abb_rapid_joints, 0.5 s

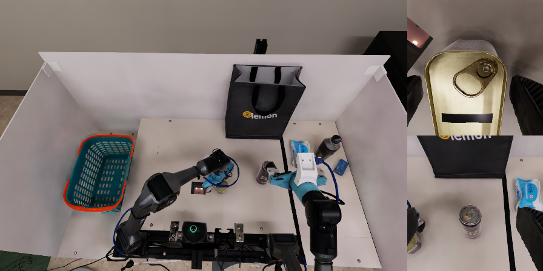R joints 0 42 -67 1 70 0, 210 -277 487, 77 4 -63, 4 -100 -1, 92. L joints -53 124 -97 0 68 -93, 258 -53 174, 0 0 -100, 64 -76 0, 83. Camera -114 -15 1198, 52 3 -85, 3 -100 -1
T_ROB_R: MoveAbsJ [0.0,41.5,-67.3,1.4,69.5,0.4], vmax, fine, tool0;
T_ROB_R: g_MoveTo 92.4;
T_ROB_L: MoveAbsJ [-53.5,123.7,-96.8,-0.2,68.3,-93.2], vmax, fine, tool0;
T_ROB_L: g_MoveTo 82.6;

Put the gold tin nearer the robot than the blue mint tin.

T_ROB_R: MoveAbsJ [14.8,48.8,-60.9,-2.6,63.4,5.8], vmax, fine, tool0;
T_ROB_L: MoveAbsJ [-46.4,95.1,-74.5,2.0,64.3,-81.7], vmax, fine, tool0;
T_ROB_L: g_MoveTo 83.3;
